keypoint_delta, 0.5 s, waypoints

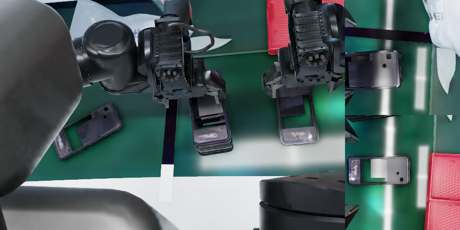R 77 775 351, 0 100 0, 100 0 1, 94. L -128 783 352, 0 100 0, 100 0 0, 94. Camera 879, -19 91 38, 98 21 0

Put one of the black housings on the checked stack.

R500500500496500500505500500 L521515498506500508498501491
